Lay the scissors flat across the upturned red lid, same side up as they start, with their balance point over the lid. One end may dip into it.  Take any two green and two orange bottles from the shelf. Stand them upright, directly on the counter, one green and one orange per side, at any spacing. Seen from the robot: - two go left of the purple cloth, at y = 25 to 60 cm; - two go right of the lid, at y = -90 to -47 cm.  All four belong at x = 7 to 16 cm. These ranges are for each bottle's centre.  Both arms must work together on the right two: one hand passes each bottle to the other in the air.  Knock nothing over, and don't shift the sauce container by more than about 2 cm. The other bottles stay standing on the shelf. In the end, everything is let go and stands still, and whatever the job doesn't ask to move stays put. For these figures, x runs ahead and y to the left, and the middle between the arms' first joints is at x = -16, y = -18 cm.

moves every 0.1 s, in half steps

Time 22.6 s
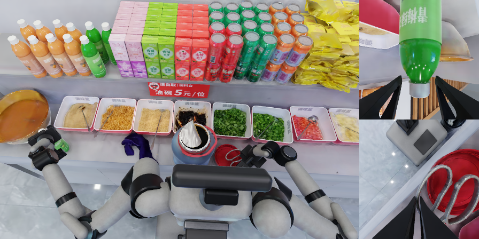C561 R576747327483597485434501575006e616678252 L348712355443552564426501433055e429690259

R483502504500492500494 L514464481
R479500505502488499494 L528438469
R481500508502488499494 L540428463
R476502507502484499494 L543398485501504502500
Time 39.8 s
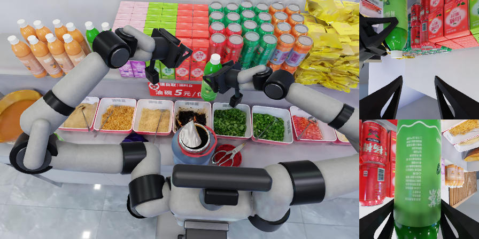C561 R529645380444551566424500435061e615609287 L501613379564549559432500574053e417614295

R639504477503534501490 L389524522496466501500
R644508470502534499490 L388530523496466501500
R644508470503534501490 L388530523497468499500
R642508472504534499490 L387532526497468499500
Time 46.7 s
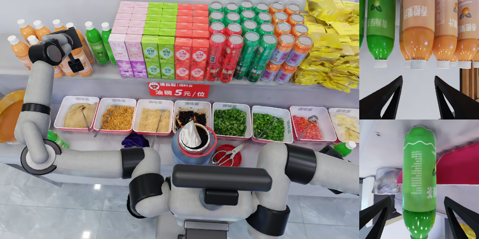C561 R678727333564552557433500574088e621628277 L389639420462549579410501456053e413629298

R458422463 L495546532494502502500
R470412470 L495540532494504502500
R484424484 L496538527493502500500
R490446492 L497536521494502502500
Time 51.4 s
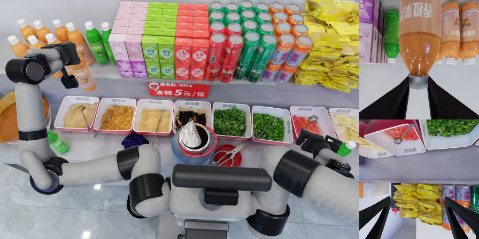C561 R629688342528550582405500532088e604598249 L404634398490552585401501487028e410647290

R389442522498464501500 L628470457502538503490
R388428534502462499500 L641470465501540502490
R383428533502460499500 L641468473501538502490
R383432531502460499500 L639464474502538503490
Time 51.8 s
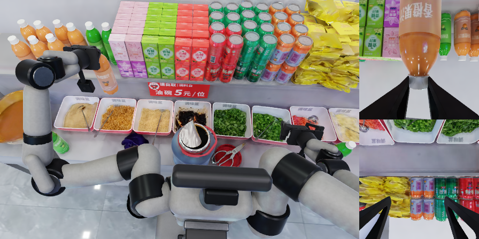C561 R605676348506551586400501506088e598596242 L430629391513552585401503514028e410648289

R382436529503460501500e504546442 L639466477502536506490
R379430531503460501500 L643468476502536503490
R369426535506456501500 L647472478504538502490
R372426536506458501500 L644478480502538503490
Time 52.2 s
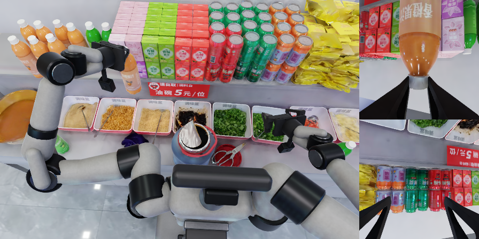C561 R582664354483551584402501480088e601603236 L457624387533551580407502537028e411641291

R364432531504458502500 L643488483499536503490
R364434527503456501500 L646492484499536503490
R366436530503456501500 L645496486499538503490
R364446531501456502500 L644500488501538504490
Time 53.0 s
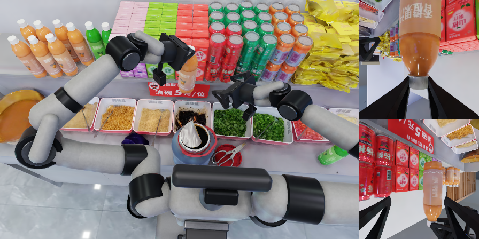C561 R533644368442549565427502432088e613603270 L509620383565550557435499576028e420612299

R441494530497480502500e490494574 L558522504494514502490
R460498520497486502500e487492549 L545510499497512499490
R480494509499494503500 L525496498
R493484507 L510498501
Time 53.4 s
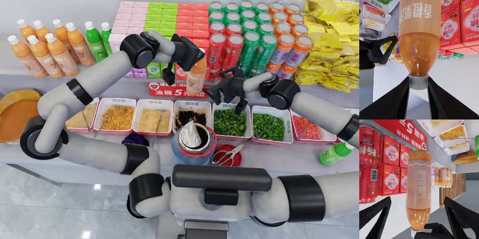C561 R527645371437551559432501426088e612603280 L516622383568551552439499579028e424608302

R501492504
R501494504
R501494504
R501494504
R501494504
R501494504
R501492504
R501492504
R502496503
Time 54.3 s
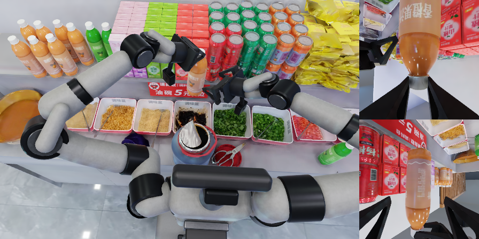C561 R526644371437551559432501426088e612603280 L516623383569551552439500580028e424608302

R502496503
R501496504
R501496504
R503496505
R502496503
R502496503
R501496504
R501496504
R502496503
R502496503
R501496504
R501496504
R502496503
R502496503
R488492515
R476488528
R464488539
R459492542
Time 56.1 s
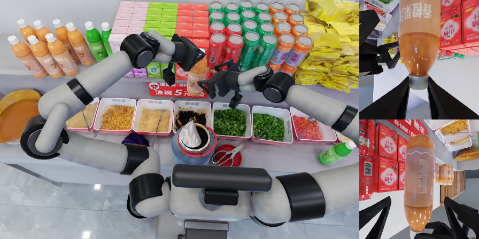C561 R521641376436549559432501426088e610603287 L517623383569551552439500580028e424608302

R457498541
R460500537
R469504528
R476504526
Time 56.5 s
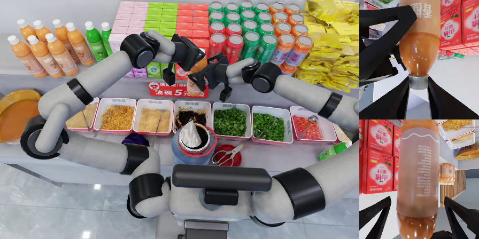C561 R514641382436549559433501426088e607603296 L517623383569551552439500580028e424608302

R488504515497500499460
R497502507499502498460
R502500503500502500460
R502500503500502500460
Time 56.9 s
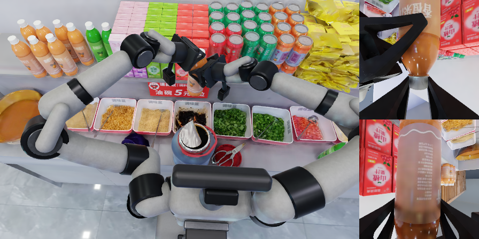C561 R513641384436550559433501426061e606604298 L517623383569551552440500580028e424608302

R502500503498502501460
R502500503500502500460
R502500503
R502500503
R503500505
R502500503
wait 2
R502500503
R502500503
L500498500500500500527
L500498500500498500527
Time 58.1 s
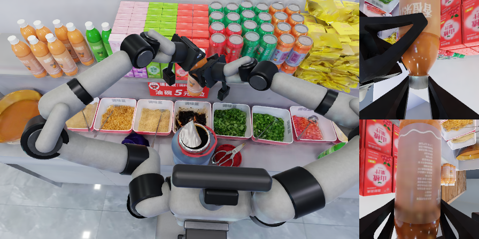C561 R513642384437550559432501427061e606604298 L517622383569550552439500580038e424608302

L500500500500500500525
R497492502 L499514498497500502506
R497488502 L497520499
R497488502 L496518501
R497488502 L497520499
R497488502 L487510492
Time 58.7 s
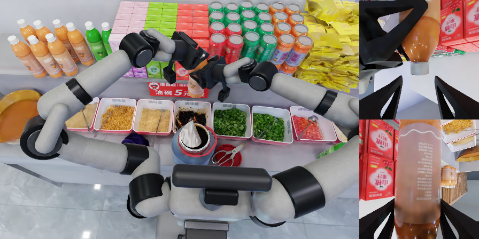C561 R513643384438551559432500427061e606604298 L517620383570548553440500580053e424608301

R497488502 L477498484
R516492499501504502490 L455484480496496505500
R534496494501508502490 L440480475496494505500
R570502486501518502490 L414488490497484502500
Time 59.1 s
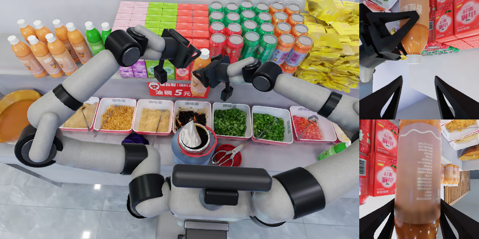C561 R518642384439550562429500430061e608603294 L508614379568549555437500578053e420612298

R591510477500522500490 L396504503498476501500
R619512473500530500490 L381522517497468502500
R636508473502536499490 L376530523497466502500
R644510470502538499490 L375534526495466503500
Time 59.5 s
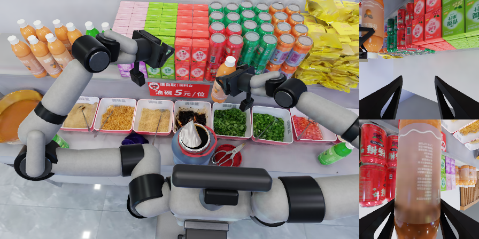C561 R541645378453551572416499446061e612603275 L486614381556548567423500564053e414624294

R641512470502538499490 L371534527496464501500
R639516467502538499490 L372538528496464501500
R637520463502536499490 L374542527494464502500
R636524462502536499490 L373540526495464503500
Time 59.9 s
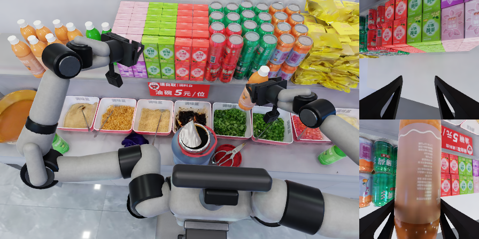C561 R569649372474551582405500470061e611604254 L461617386538548579410502543053e411636291

R633528461502536499490 L374538524495466503500
R628536457502536499490 L374540524495466503500
R627538456502536499490 L374540524493464504500
R630546456500536500490 L376542523492464503500
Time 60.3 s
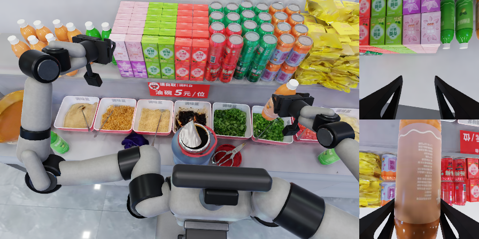C561 R594656364494550586400500493061e606606241 L437620391519547586402502520053e411642290

R632550457500538500490 L376540523492464503500
R630556453500538500490 L376544523492466503500
R625558452500536500490e484490487 L376546523492466503500
R625560452499536498490e488484501 L380546526494466502500
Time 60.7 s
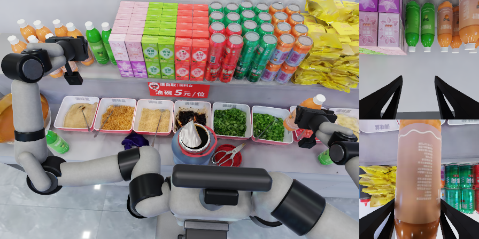C561 R619666356516549586402499518061e603607236 L411624396497548588400502496053e410643290

R626562451496536498490 L383544526494466502500
R624570448497538499490 L386546536492464503500
R619570451498538501490 L392546544491464504500
R604586457498538501490 L410546553492466506500
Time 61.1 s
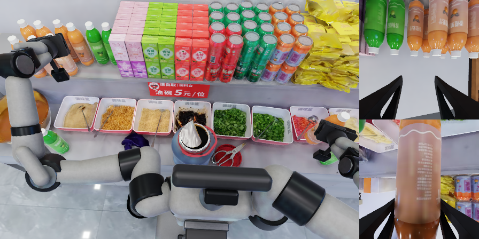C561 R645679346539549578410500545061e605606241 L388629403476549584404504471053e410640292

R589600464497538499490 L419544559492468506500
R565622471496540501490e549512597 L443546558492474506500
R549634479497540502490e555530617 L461542553492478506500
R520644487497530502490 L482534541492486503500
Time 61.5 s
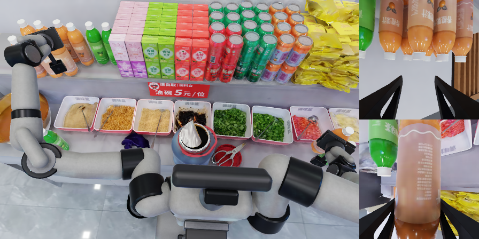C561 R659700342559548565427499568061e613610258 L376634414461548578411503454053e412632297

R503650486494524502490 L489530529492492503500
R494622492495512503490 L497526514492496503500e510496518
R492596496 L503528505492500503500e505508511
R497562495 L506532501491502501500
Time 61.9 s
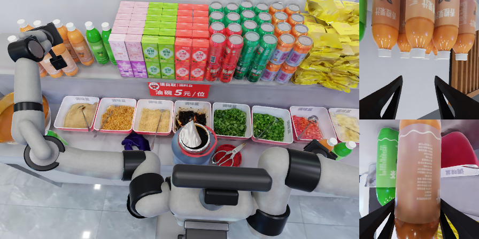C561 R659722341564550558433500574061e619622275 L374633417458547578413503451053e414629299

R498542497 L503534498489500502500
R499530498 L503528498489500502500
R501526497 L506526498491502501500
R501524497 L506524498491502501500
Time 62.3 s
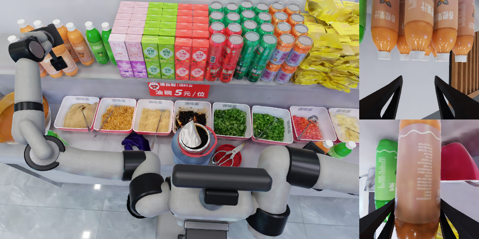C561 R659728341564550559432500574061e620627279 L374634417458548577413502451053e414629300

R501524494 L504524499491502501500
R499516496 L504524499492500503500
R498512489 L504524499492502503500
R497510488 L506524498494502502500
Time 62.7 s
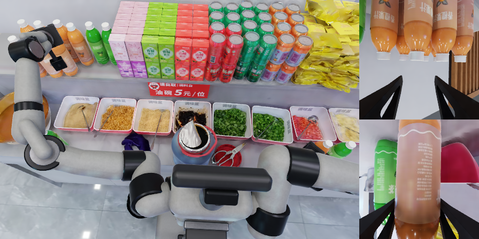C561 R660728342564549559433499574061e621628280 L374634417457548577413502450053e414629300

R498510489 L506524498493502500500
R497512488 L507526500491502501500
R497510488 L504524499492500503500
R498510489 L504522499492500503500
R498510489 L504524499492502503500
R498510489 L504524499492502503500
R498510489 L504524499493502500500
R498510489 L504524499493500500500
R498508489 L504524499494500502500
R499508491 L506524498492502503500
R498506494 L504526499491502501500
R498506494 L507524500491502501500
R497506492 L504522499492500503500
R497506492 L504524499492502503500
R498506494 L507524500494502502500
R497508495 L507524500494502502500
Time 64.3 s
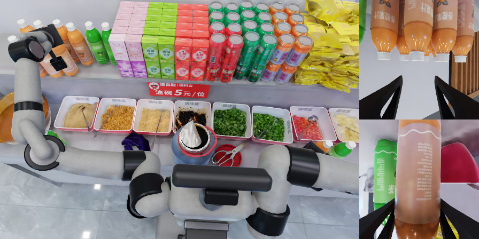C561 R660728342564549559432499574061e621628280 L374634417458548577413502451053e414629300

R497508495 L507526500491502501500
R498506494 L504526499491502501500
R498506494 L504524499492500503500
R497506492 L504524499492500503500
R497506492 L504524499492502503500
R498506494 L503524498491502501500
R498506494497500499529 L504524499493500500500
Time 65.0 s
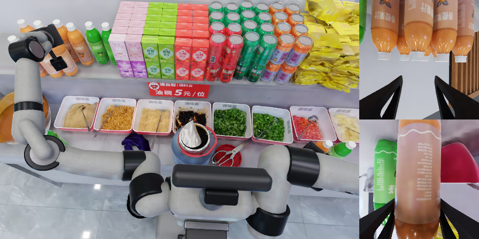C561 R660728342564549559432499574062e621628280 L374634417458548577413502451053e414629300

R498506494497500499529 L504524499494500502500
R498506494498500501527 L507524500492502503500
R497506492498500501507 L506526498491502501500
R497506495 L507524500491502501500
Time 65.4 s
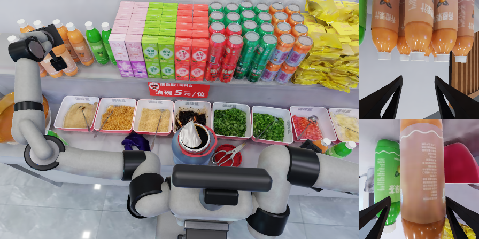C561 R660728342564549559432499574088e621628279 L374634417458548577413503451053e414629300

R497506495 L504522499492500503500
R497506495 L504522499492500503500
R484496484495500503500 L501536509494502502500
R472486473492500506500 L498550518494502502500
R451468456490500509500 L493564526491502501500
R442452453489500512500 L491566530489500502500
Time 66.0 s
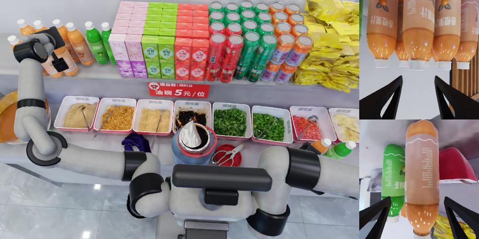C561 R654725335562555557432500574088e619622273 L372640420458548577413502450053e415628303

R450434454487500513500 L494554533492500503500
R465422466489502512500 L496546534492502503500
R481432479493502507500 L495542528491502501500
R486454486494500506500 L494540523491502501500
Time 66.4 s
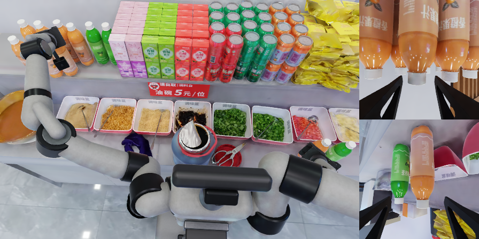C561 R648712329558562552433500574088e613609257 L369644426457548576413502450053e419626309

R490480492 L502534513492502503500
R488496496 L508532504492502503500
R491502501 L507528500491502501500
R491502501 L506528498491502501500
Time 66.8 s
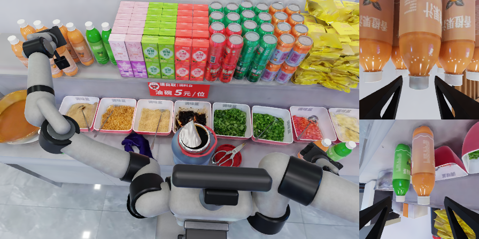C561 R648711328558563552433500574088e611608254 L369644428457548576413502450053e420625311

R490502499 L503526498493502500500
R491502501 L503526498493502500500
R490504499 L503528498491500501500
R488504501 L503528498491500501500
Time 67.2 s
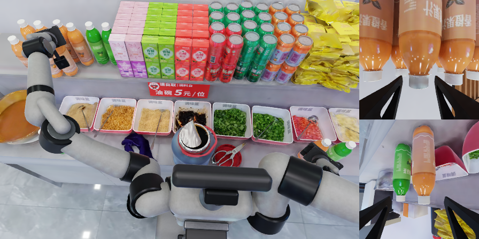C561 R648711328558563551433500575088e611608254 L369644428458548577413502451053e420625312

R488504501 L505528497491500501500
R488504501 L502528496493500500500
R489504502 L502528496493500500500
R489504502 L505526497493500500500
R491504501 L505526497491502501500
R491502501 L505528497491502501500
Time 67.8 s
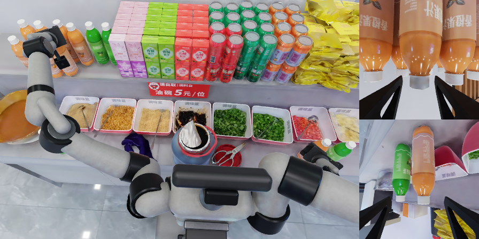C561 R648711328557564552433500574088e611608254 L369644428458548577413502451053e420625312

R493502500 L503524498494500502500
R491502501 L503526498494500502500
R491502501 L505528497493500500500
R491502501 L502526496493500500500
R491502501 L502524496493500500500
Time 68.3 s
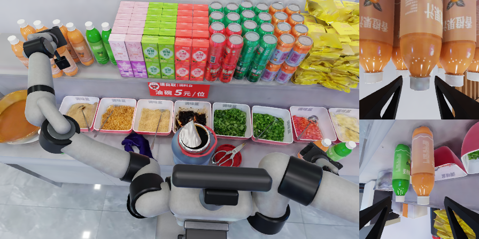C561 R647711328557564552433500574088e611608254 L369645428458548577413502451053e420625312

R491502501 L502524496491502501500
R496502501 L503526498491502501500
R497502499 L503522498494500502500
R496502498 L503526498494500502500
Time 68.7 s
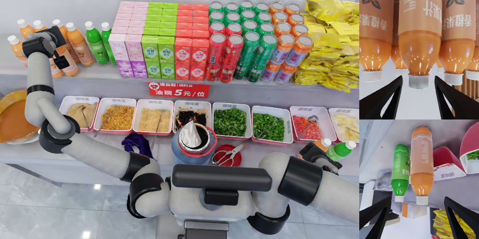C561 R647711328557564552433500574088e611608254 L369644428458548577413502451053e420625312

R496502498 L505528497491502501500
R497502499 L502526496493500500500
R497502499 L503524498493500500500
R496502498 L503524498491500501460
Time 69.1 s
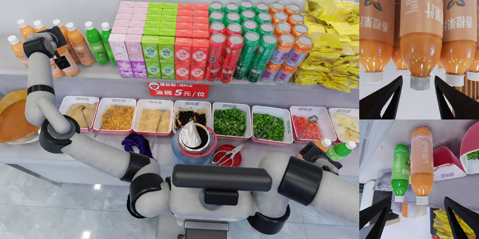C561 R647711328557564552433500574088e611608254 L369645428458548577413502451047e420625312

R496502498 L502526496491500501460
R497502499 L503526498494502502460
R496502501 L505528497493502500472
R497502499 L506528498491502501473
